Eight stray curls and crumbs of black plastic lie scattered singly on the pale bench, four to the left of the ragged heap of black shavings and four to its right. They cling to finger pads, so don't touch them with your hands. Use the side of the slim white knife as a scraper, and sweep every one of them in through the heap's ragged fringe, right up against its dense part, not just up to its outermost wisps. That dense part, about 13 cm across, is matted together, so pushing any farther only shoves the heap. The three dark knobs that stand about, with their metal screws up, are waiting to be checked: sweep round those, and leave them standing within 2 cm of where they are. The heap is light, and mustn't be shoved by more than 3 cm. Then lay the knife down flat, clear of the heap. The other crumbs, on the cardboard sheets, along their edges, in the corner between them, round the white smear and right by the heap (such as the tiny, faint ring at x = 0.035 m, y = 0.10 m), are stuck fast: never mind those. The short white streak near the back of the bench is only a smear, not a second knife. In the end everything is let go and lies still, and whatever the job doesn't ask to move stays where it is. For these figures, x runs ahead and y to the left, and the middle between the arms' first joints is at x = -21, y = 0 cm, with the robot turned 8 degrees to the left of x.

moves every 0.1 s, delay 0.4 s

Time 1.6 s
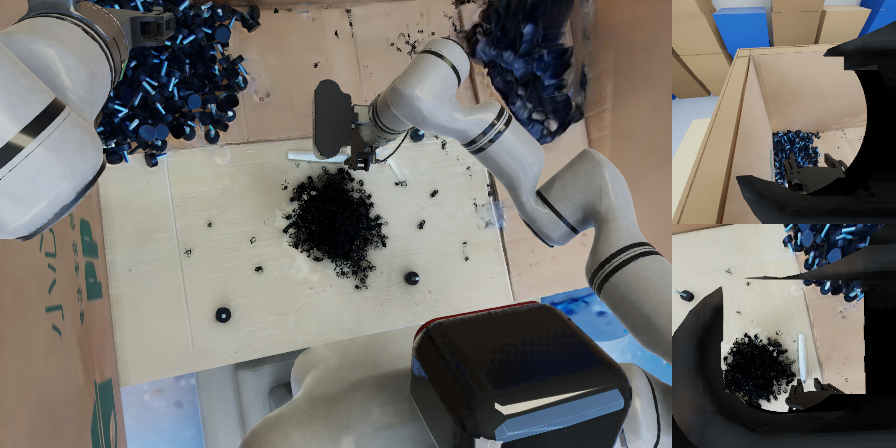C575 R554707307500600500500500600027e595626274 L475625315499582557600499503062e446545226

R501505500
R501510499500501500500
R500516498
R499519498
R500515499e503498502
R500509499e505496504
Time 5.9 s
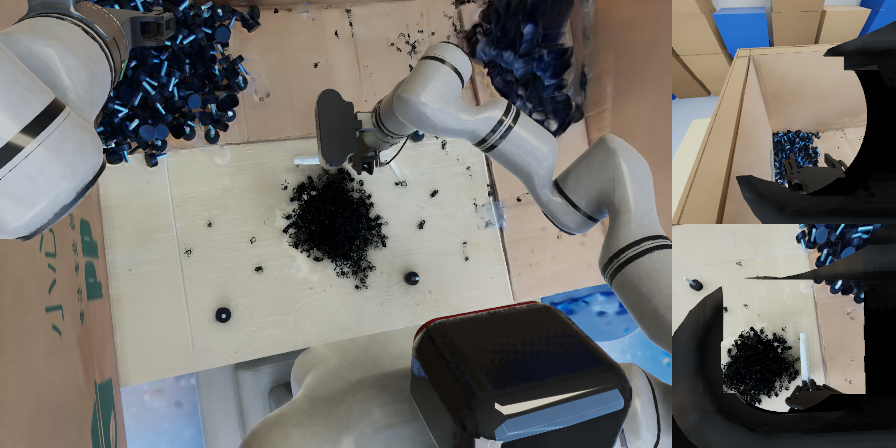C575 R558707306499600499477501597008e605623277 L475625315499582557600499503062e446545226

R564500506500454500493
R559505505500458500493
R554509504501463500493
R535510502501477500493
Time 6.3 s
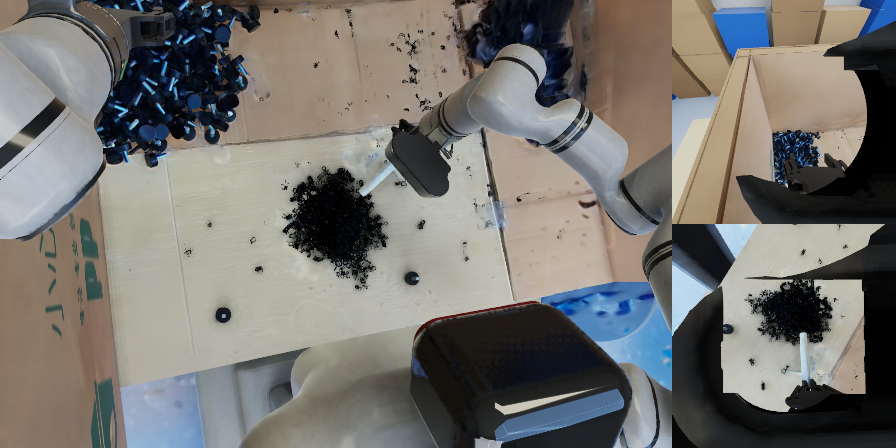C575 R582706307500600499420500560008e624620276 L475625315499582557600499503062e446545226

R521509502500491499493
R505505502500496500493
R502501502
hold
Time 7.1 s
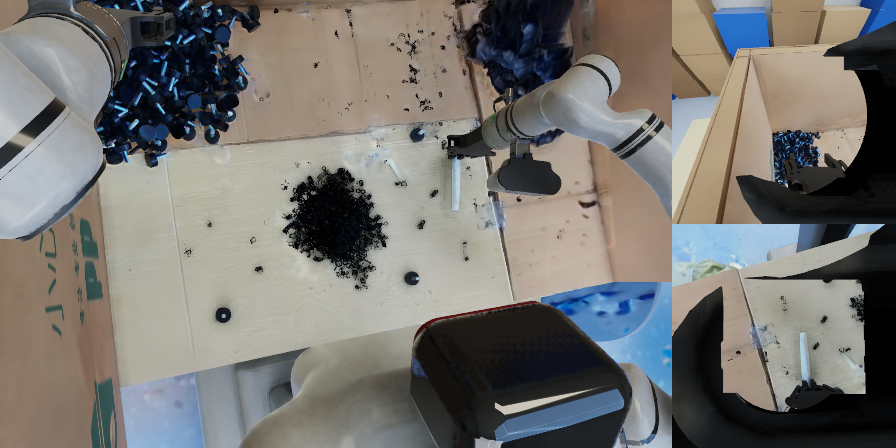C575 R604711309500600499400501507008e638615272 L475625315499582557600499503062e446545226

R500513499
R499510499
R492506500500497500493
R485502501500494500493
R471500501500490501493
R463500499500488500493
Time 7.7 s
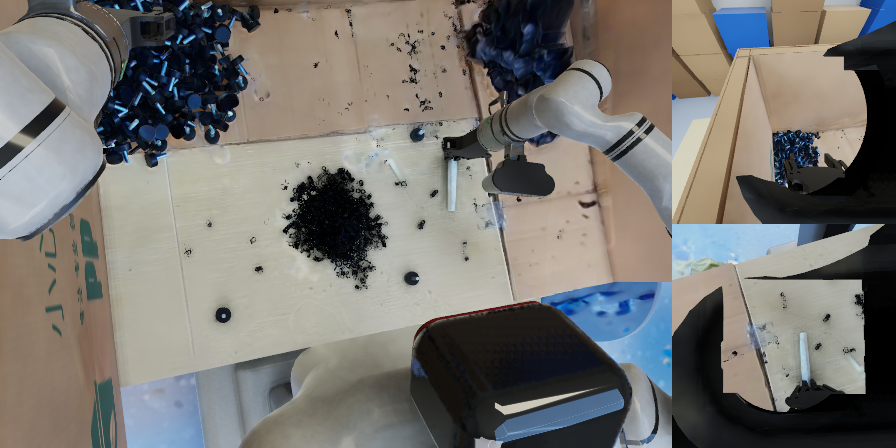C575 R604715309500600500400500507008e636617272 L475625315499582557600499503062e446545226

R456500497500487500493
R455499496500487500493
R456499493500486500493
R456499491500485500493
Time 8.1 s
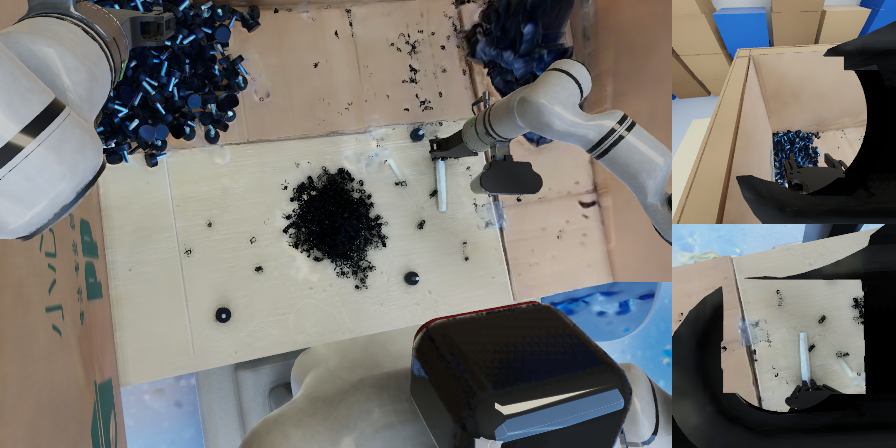C575 R594716309500600499400500494008e631618274 L475625315499582557600499503062e446545226

R457500489500484500493
R457500488501483501493
R465500488500486500493e476506500
R473499489500488500493e480505499
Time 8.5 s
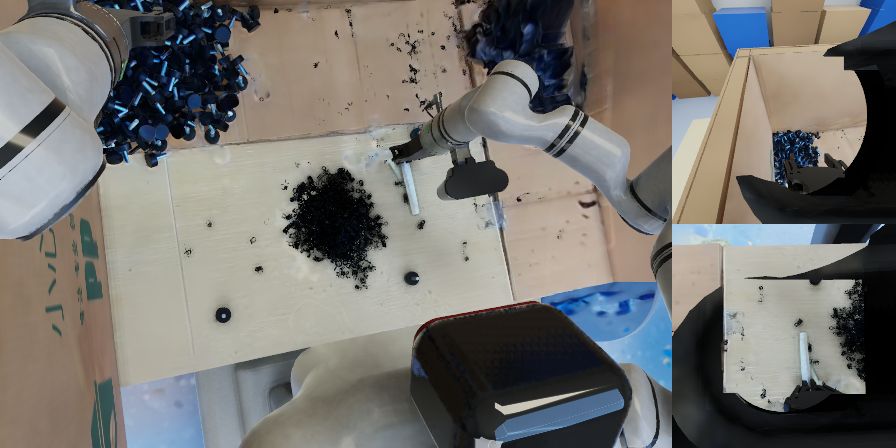C575 R576716305500600499403500475008e619620278 L475625315499582557600499503062e446545226

R484500493500493500493
R492500497500496500493
R498500500
R500500500
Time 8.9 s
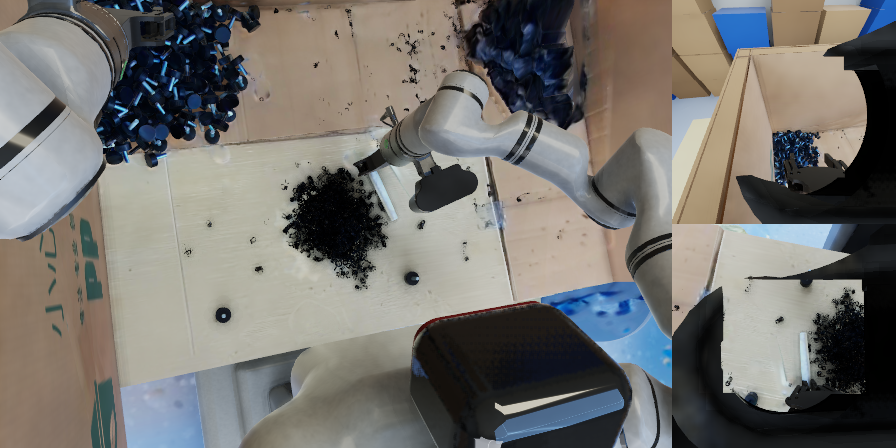C575 R562716300500600499410500456008e610621279 L475625315499582557600499503062e446545226

R506492501
R510485501
R528486499
R542491494500502500493
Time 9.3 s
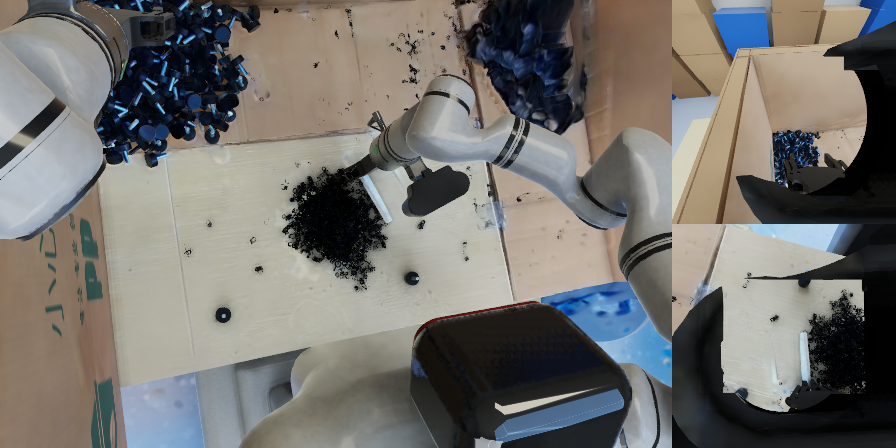C575 R561716300500600499412500453008e609621279 L475625315499582557600499503062e446545226

R555497491500503499493
R557500490
R545501493
R530500496
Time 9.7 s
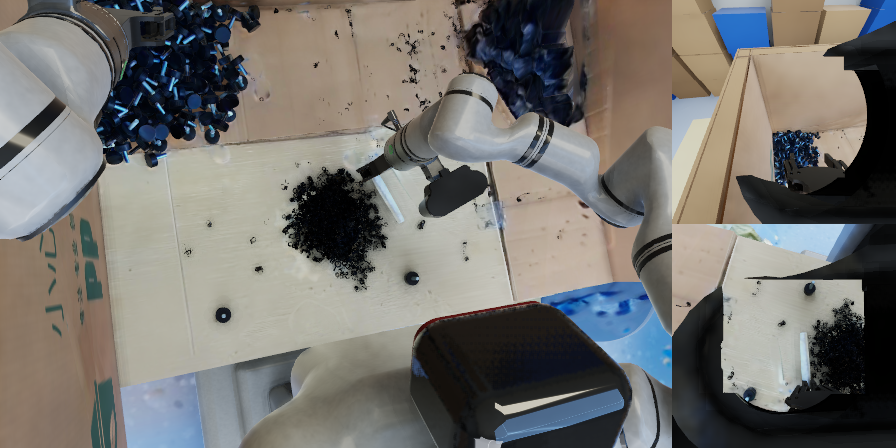C575 R569711298500600499412499452008e618619278 L475625315499582557600499503062e446545226

R512500498
R505500500
hold
hold
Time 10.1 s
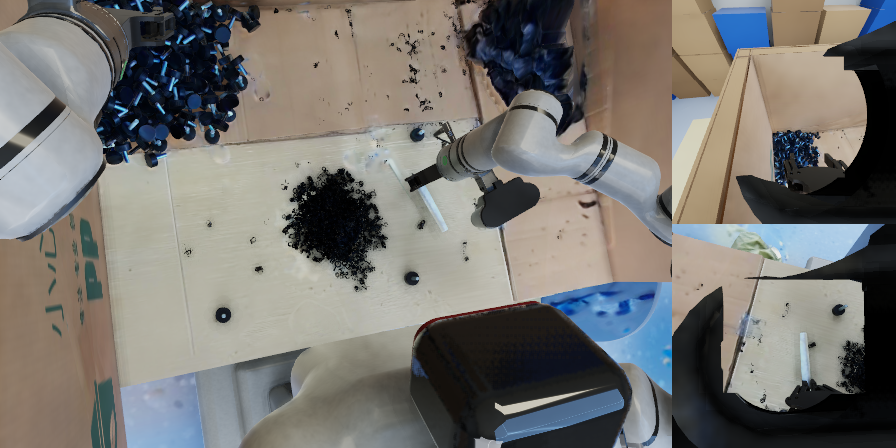C575 R587711295500600499411500454008e632618274 L475625315499582557600499503062e446545226

hold
R499506500
R499512500
R500513499
R500511499
R498506496500506500493
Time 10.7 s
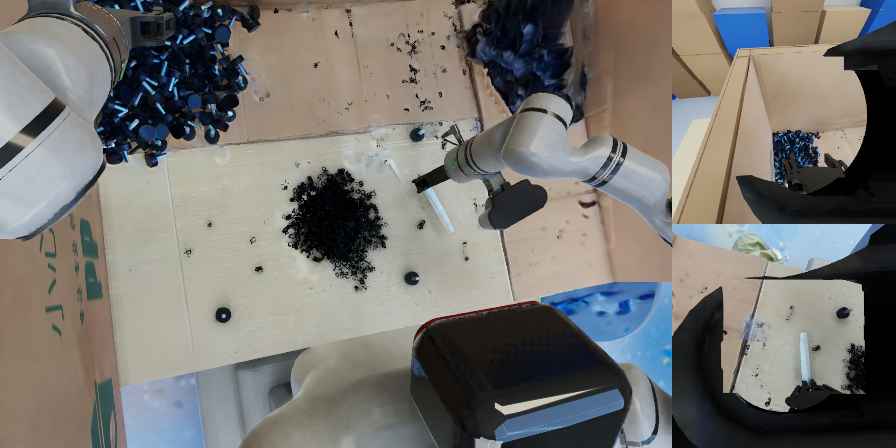C575 R588711296500600500411500454008e634618272 L475625315499582557600499503062e446545226

R496503494500511500493
R489501490500517500493
R485500489500524500493
R480500489500526501493
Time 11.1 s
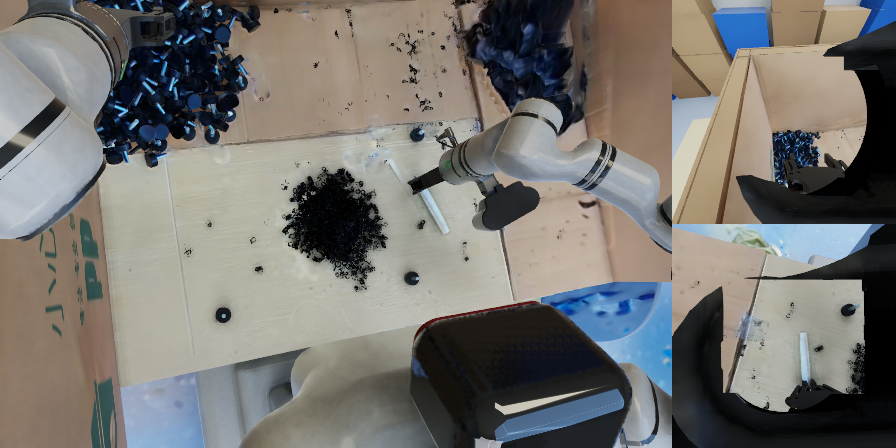C575 R588716295500600500410500457008e633621271 L475625315499582557600499503062e446545226

R480500492500527500493
R479500494500526500493
R479500497500524500493
R485500499500516500493
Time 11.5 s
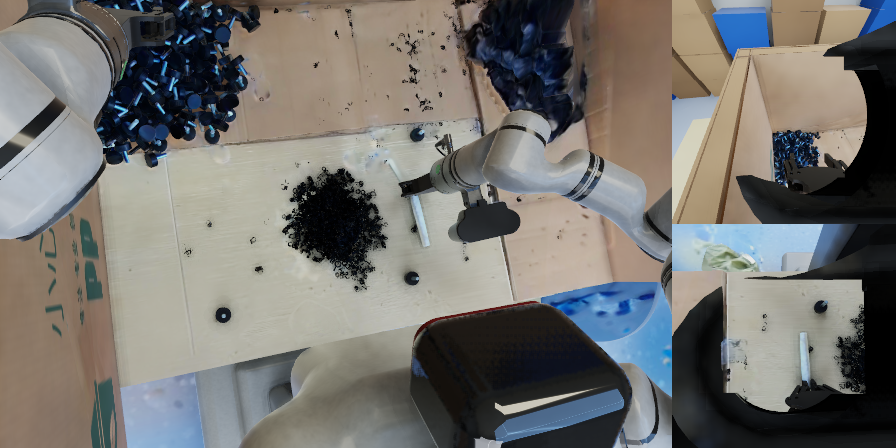C575 R583716291500600500401500489008e630625270 L475625315499582557600499503062e446545226

R490500500500510500493
R496500500500505500493
R498500501
hold
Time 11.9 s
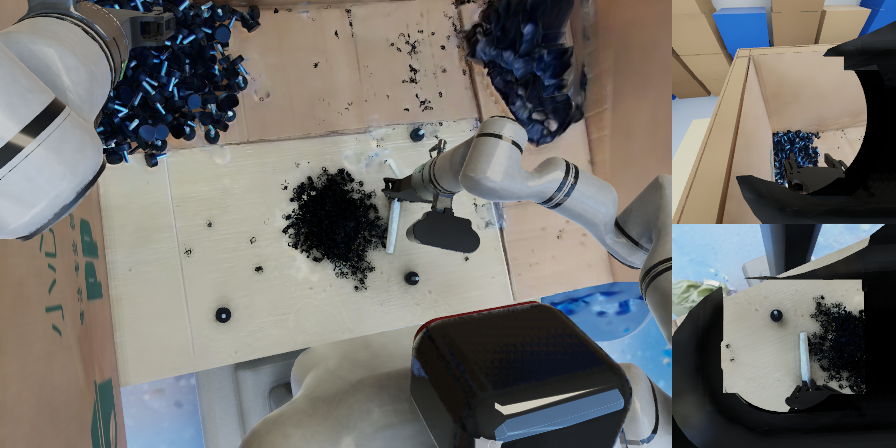C575 R575716289500600500403500522008e624629268 L475625315499582557600499503062e446545226

R500500500
R505493499
R510485498
R529487497500498499493
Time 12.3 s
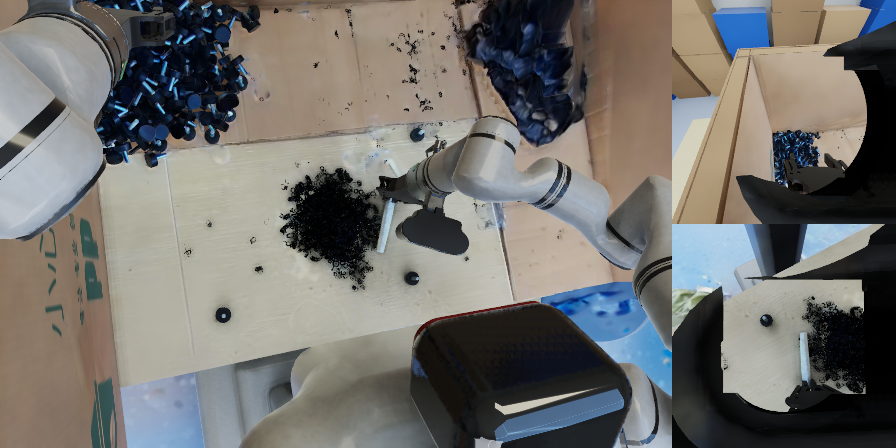C575 R574716289500600500404500527008e624629268 L475625315499582557600499503062e446545226

R543492495500496499493
R557497493500495499493
R561499493500494500493
R566501492499494499493e544485466
R565500492500494499493e539483464
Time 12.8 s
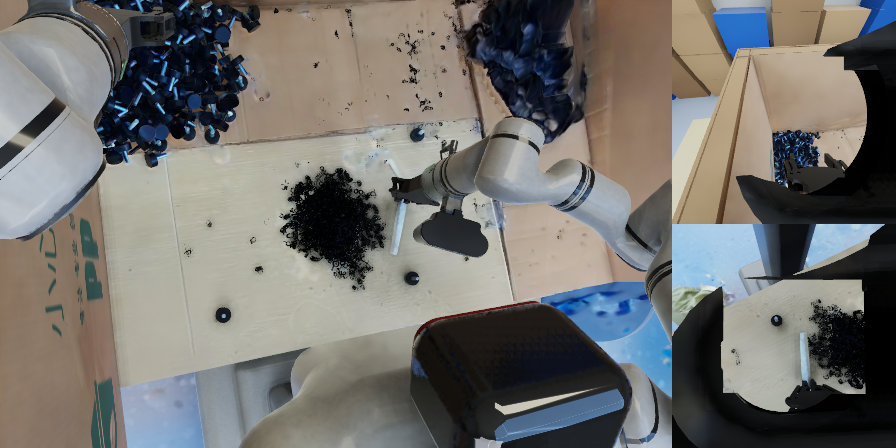C575 R584711288500600500403500522008e632627265 L475625315499582557600499503062e446545226

R556500491500496499493
R548500492500497499493
R528500496
R515500498
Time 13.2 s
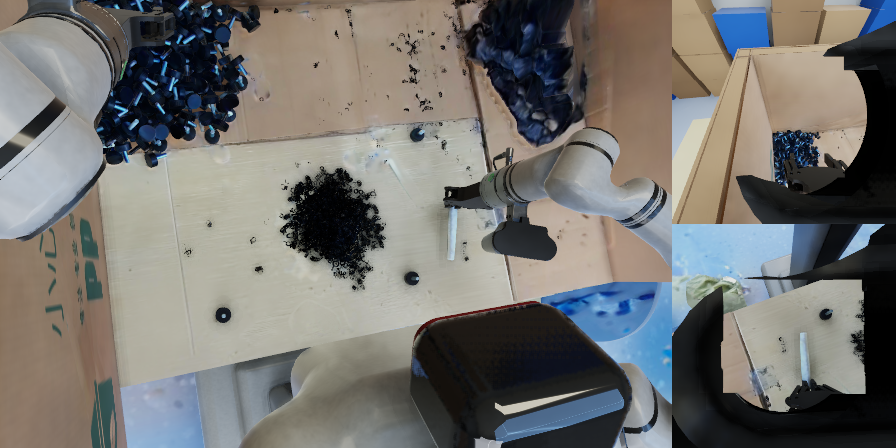C575 R608711286499600500401499510008e648621255 L475625315499582557600499503062e446545226

R503500500
R503500500
hold
hold
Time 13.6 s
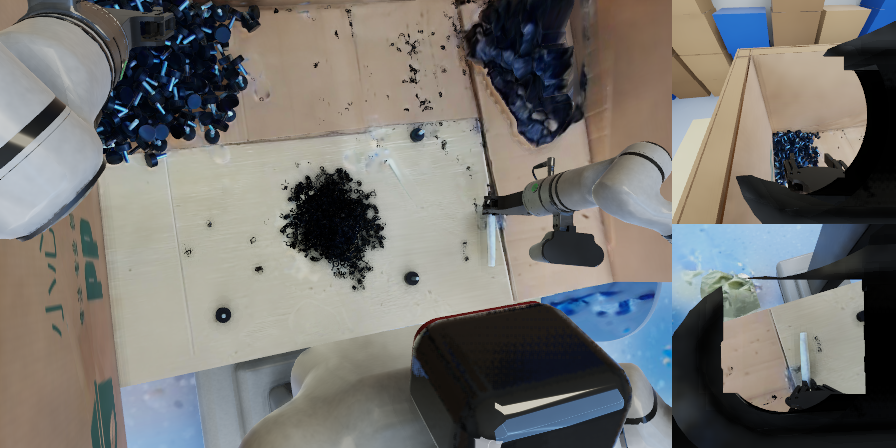C575 R620711284500600500400500507008e656616247 L475625315499582557600499503062e446545226

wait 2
R500507500500499500493
R500513500
R498513499
R498511499
R492506499
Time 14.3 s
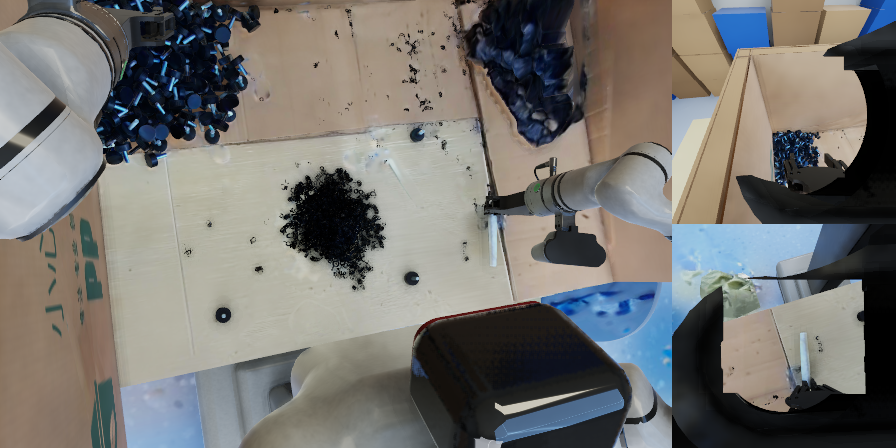C575 R621711285500600500400500507008e656616247 L475625315499582557600499503062e446545226

R487502500
R475500501
R467500501
R461500501
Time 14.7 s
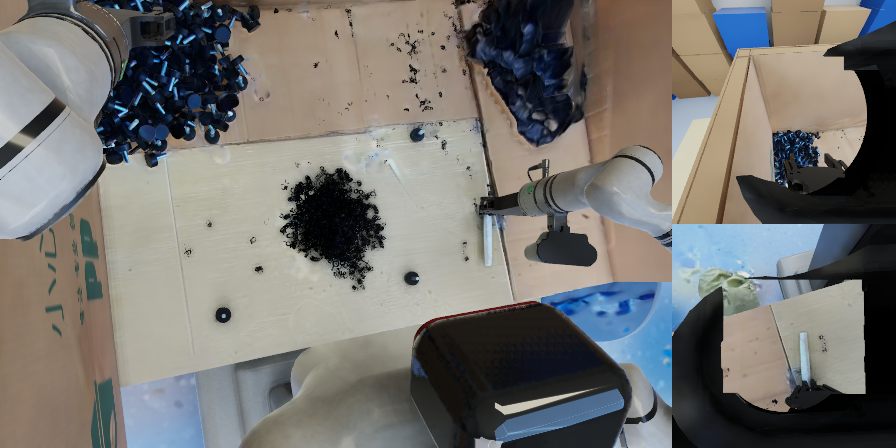C575 R620716284500600500400500507008e654619248 L475625315499582557600499503062e446545226

R461500501
R460500501
R460500501
R462500501500501500493
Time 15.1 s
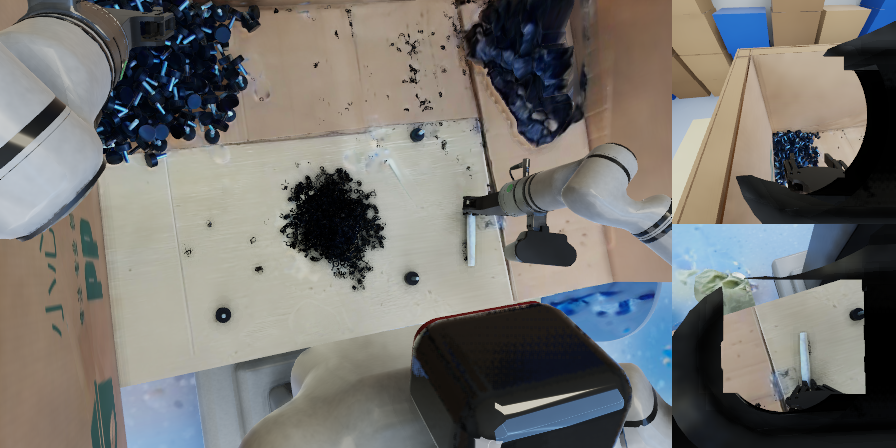C575 R609716285501600500400501508008e649622252 L475625315499582557600499503062e446545226

R463500500500502500493
R464500500500505501493
R465500500500508501493
R471500500500516500493
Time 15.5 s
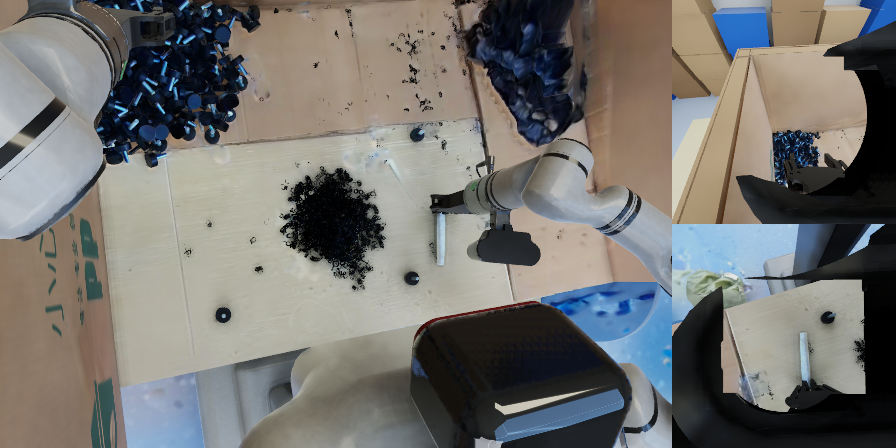C575 R594716285500600500400501509008e640628258 L475625315499582557600499503062e446545226

R475499500500522500493
R484499499500522500493
R489500498500521500493
R495501498500514500493
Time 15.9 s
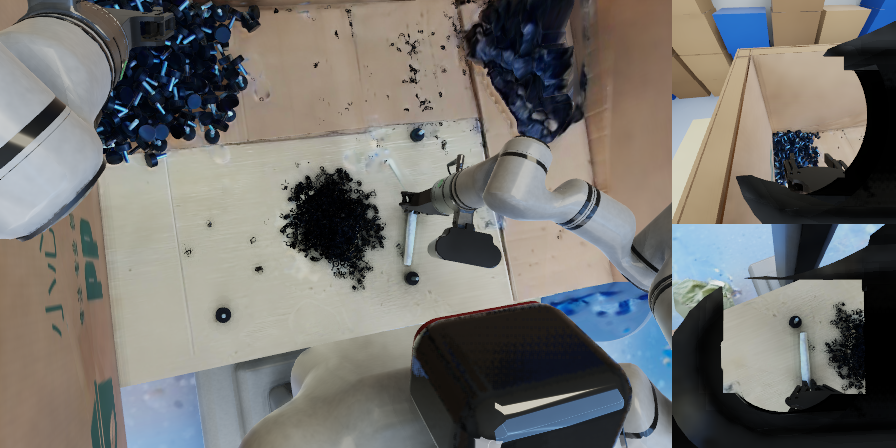C575 R582716285500600500403500525008e630632261 L475625315499582557600499503062e446545226

R497500499500507500493
R499500500500503500493
hold
R499500499
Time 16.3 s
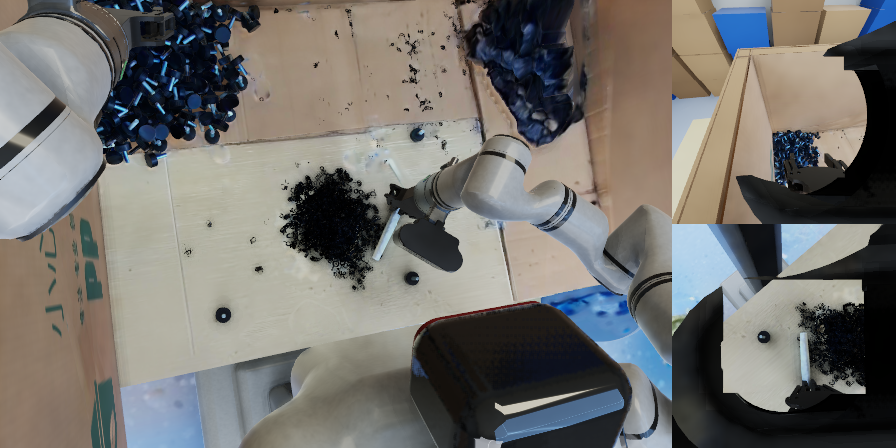C575 R577716284500600500414500551008e624635260 L475625315499582557600499503062e446545226

R500500499
R504491496
R508482494
R508480496
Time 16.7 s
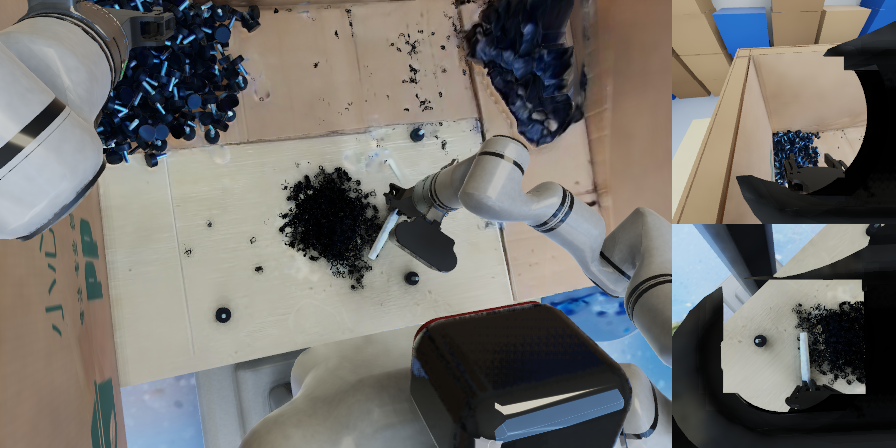C575 R577716284500600500415500553008e624636260 L475625315499582557600499503062e446545226

R505482499
R501490500
R501497500
R501499500
hold
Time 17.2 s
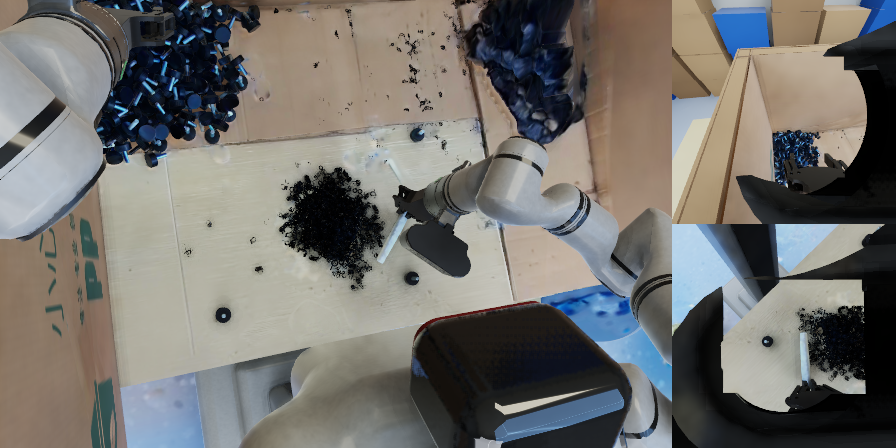C575 R579708282500600500415500553008e626635260 L475625315499582557600499503062e446545226

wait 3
R499500500
R489500500500496500493
R479500499500491500493
R460500498500483500493
R446500497500477500493
R436499497500474501493
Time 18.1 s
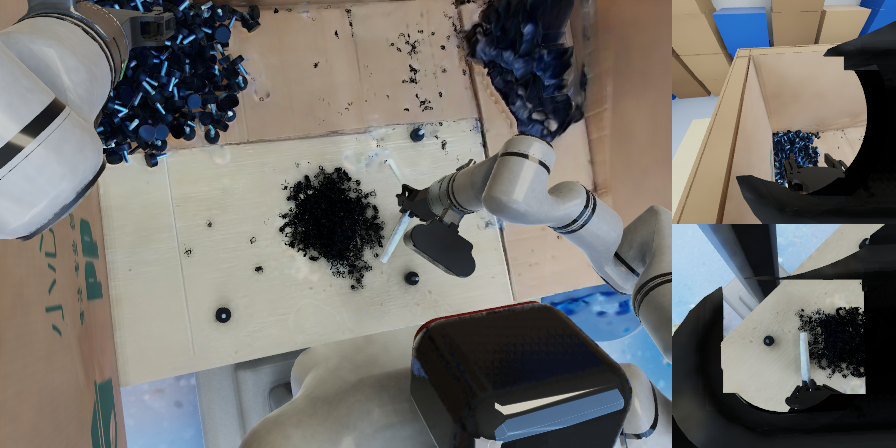C575 R578708283500600500415500552008e623634262 L475625315499582557600499503062e446545226

R435499496500474501493
R435499496500474501493e446478522
R435499495500473501493e445473518
R437498497500473501493
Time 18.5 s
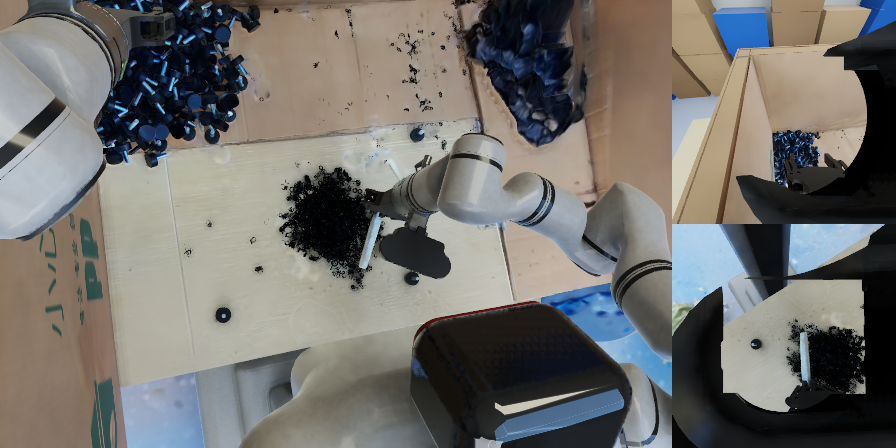C575 R560708281501600500403501525008e609632268 L475625315499582557600499503062e446545226

R436499495500474500493
R445506495500479500493
R454513494500482501493e448460494
R474515498501489501493 L500500500499500500500
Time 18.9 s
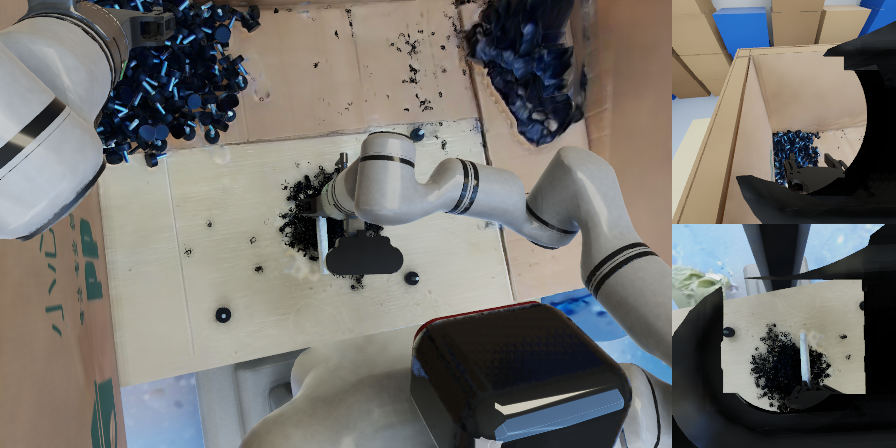C575 R535708280500600499401500487008e587623273 L475625315499582557600499503062e446545226

R485512502502497502493 L500500500498500500500
R496511500 L501500500494500500500
R497507500e489489496 L501501499491500500500
R498502500500499500514 L502501499488500500500
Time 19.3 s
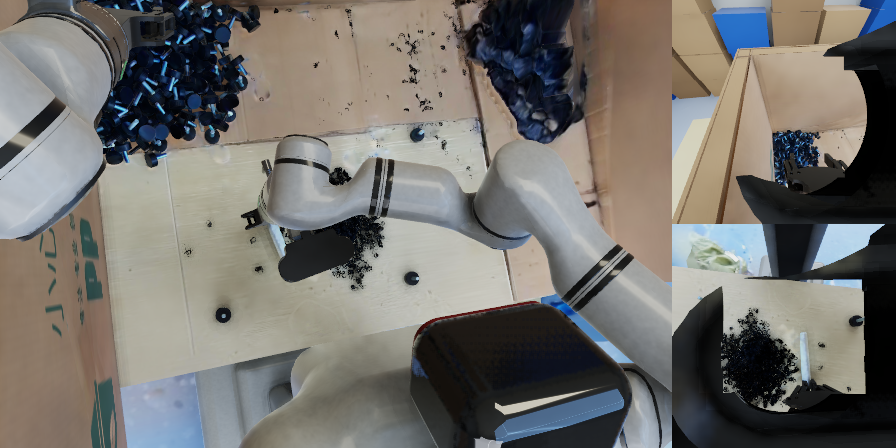C575 R517712278500600499407500463008e568612271 L475625315499582557600499503062e447545227

R498498502500500500505 L503502498486500500500
R500497502 L505502498486496499500
R500497500 L505503496486491499500
R501484501500500500512 L504503496486478498500
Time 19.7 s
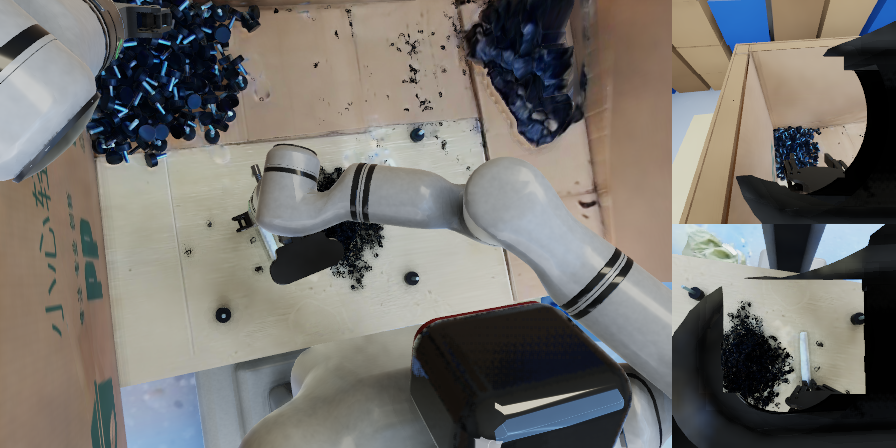C575 R517716277500600499407500463009e563607270 L474625315498588547600500504062e449546232

R502470502500499500513 L505502497486467497500
R515460511501500500509 L511504497486461495500
R528456515 L516508496487456493500
R546460524 L527521490489454491500
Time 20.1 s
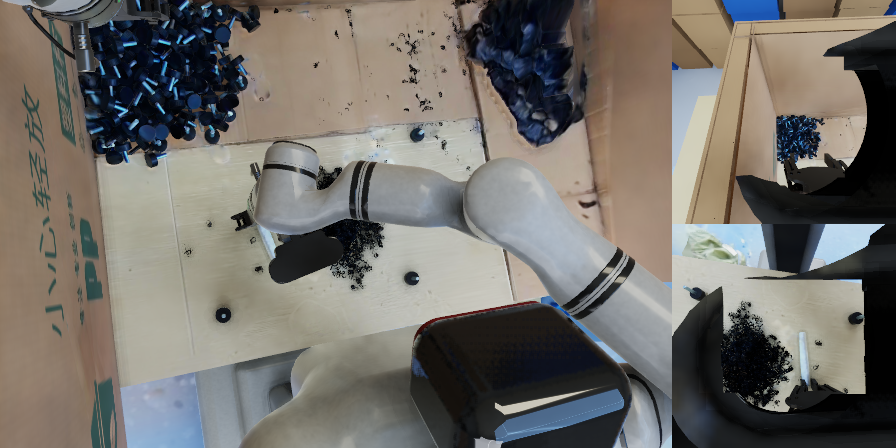C575 R517713277500600499407500463016e565603272 L474625315494595529597499524062e456548244

R555466527 L536532486490454490500
R560480528 L541544478493454491500
R560490527e563496515 L542551472496453494500
R560497525e563504508 L543552468498454496464
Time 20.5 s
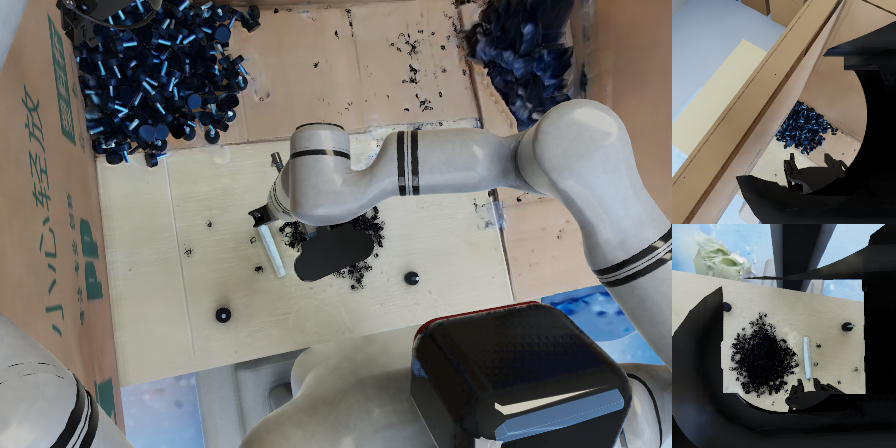C575 R527697279500600498408499462025e576593282 L478628314492599508560498580062e468552257

R560500523 L540551470500454498464
R560501521 L541551469500455498475
R560501522 L542551469500455499493
R561500522 L536552469500454500500
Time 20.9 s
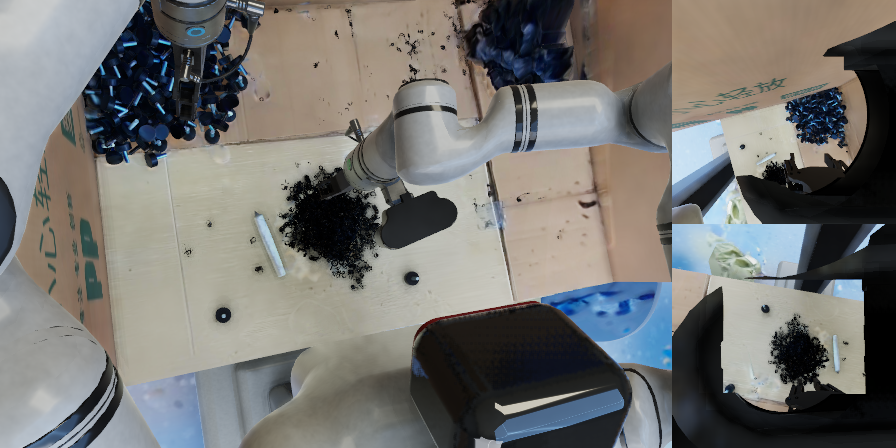C575 R550691290500600499408500462025e599586290 L495648304499600500491500600051e471556261

R560500521e550500484 L532553468500455500500
R551501516e541503484 L519553469500455500500
R543501513 L512552470500456499500
R524500508 L505552477500456499500
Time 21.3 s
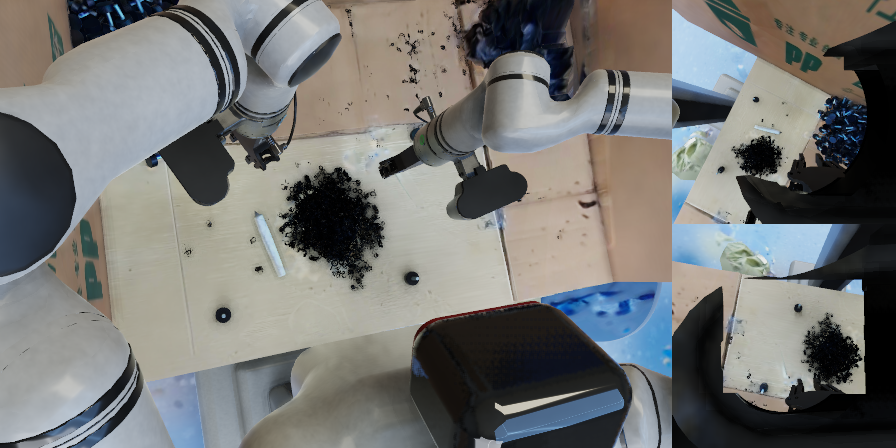C575 R573691299500600499408500461025e620586289 L511669292500600500426500568026e477558263

R510500504 L506552483500457499500
L504545490499467500500
L505538495499477500500
L501524498499486500500
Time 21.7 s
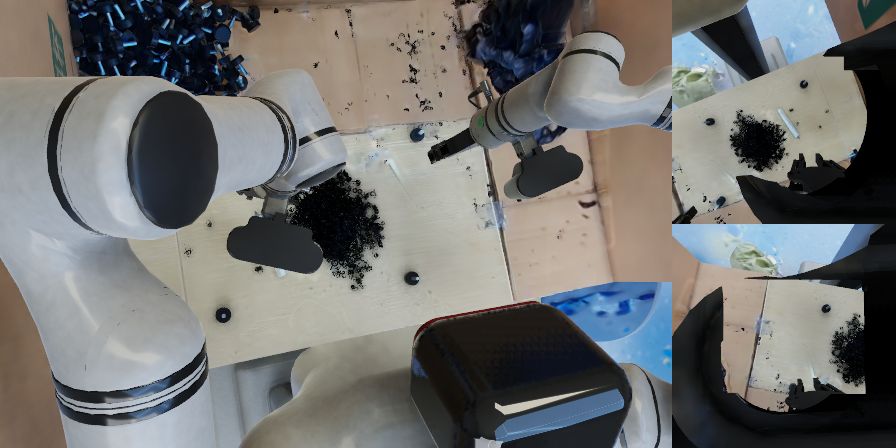C575 R590691305501600499407501463025e632585285 L515691281500600501400500502026e489563268

L501513496499495500500
L500505500
L500502501
hold
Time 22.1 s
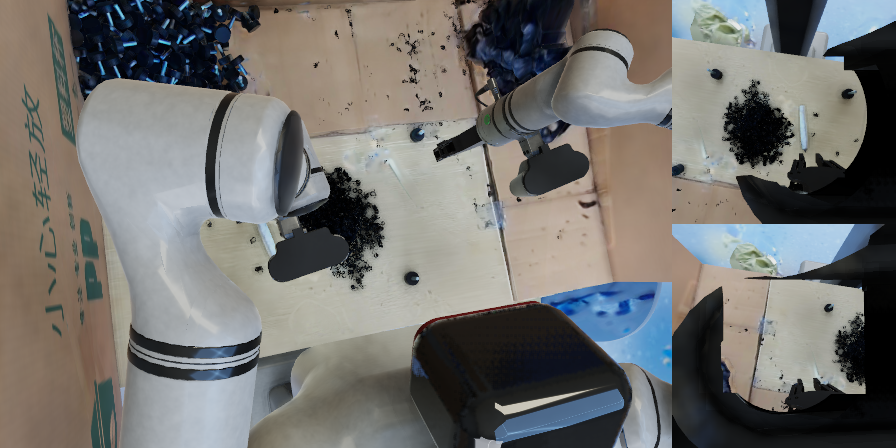C575 R590691305500600499407500463025e634585284 L516706278500600500407500464026e499572270

hold
hold
hold
hold
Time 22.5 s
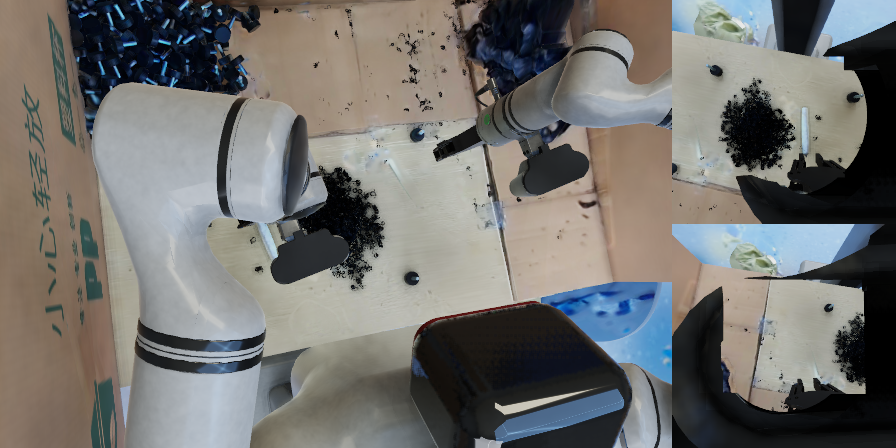C575 R590691305500600499407500463025e634585284 L517707278500600500407500462026e500574271

hold
L500505499
L499510498500499500500
L499516498
L500519499
L501514498
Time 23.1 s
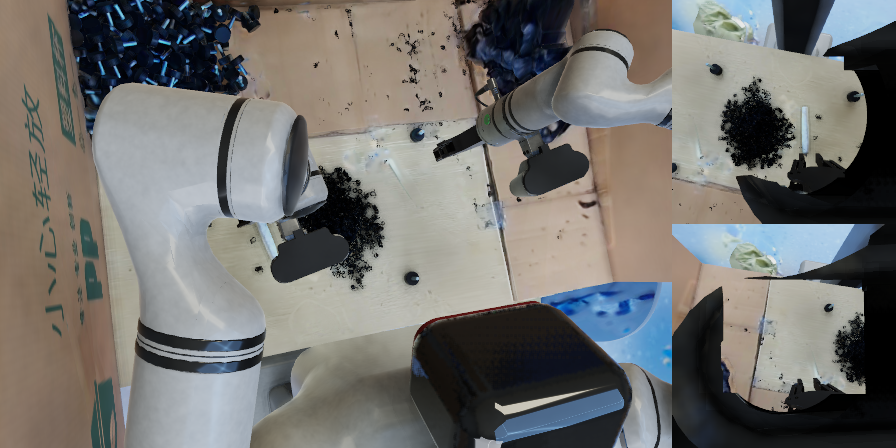C575 R590691305500600499407500463025e634585284 L516708278500600500407500463026e500575271

L501508498
L501505501
L500504501
L499502500
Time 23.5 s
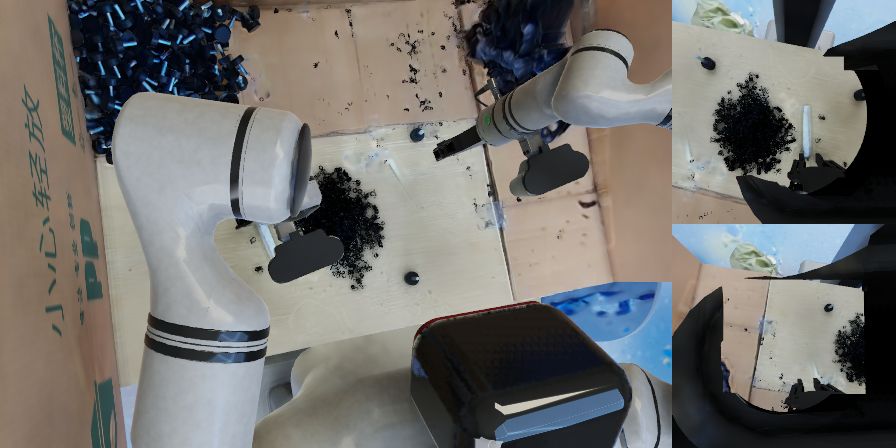C575 R590691305500600499407500463025e634585284 L516714278500600500408500462026e501579271

hold
hold
hold
L499501500500500500491
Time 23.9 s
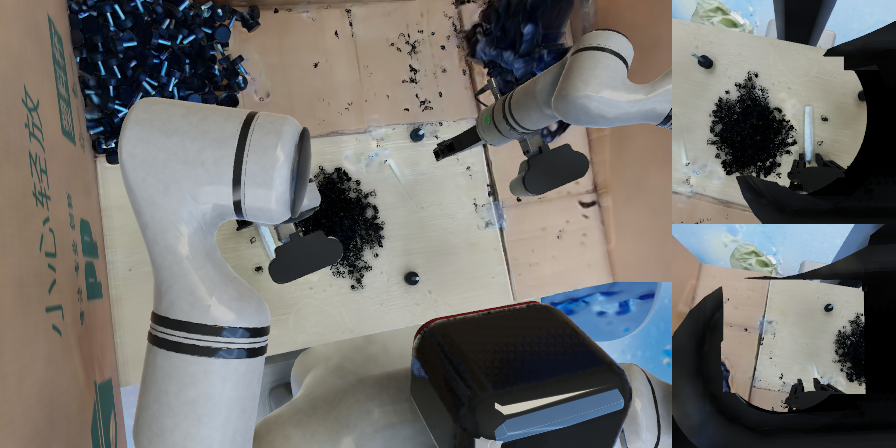C575 R590691305500600499407500463025e634585284 L516715278500600500408500461026e501581271

L499502500500500500491
L501502500500500500488
L502502501501500500493
L503501501501500500485
L504500501500501499488
L502499501500500499493
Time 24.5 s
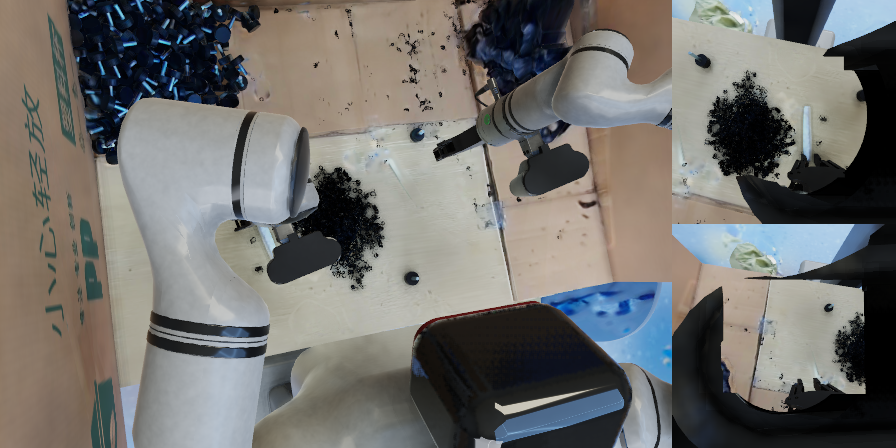C575 R590691305500600499407500463025e634585284 L515716278499600499408499461015e502581271

L499499501500499500493
L499490502500501500493
L498482503500503500493
L483485515501516500493
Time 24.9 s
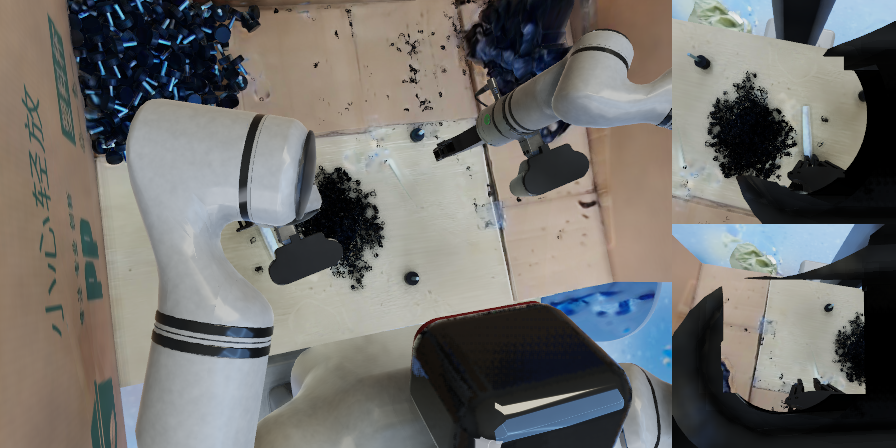C575 R590691305500600499407500463025e634585284 L516716278500600500408500461008e502581271

L471491524501528500493
L456496532500533501493
L453499535500538500493
L458501526500527501493
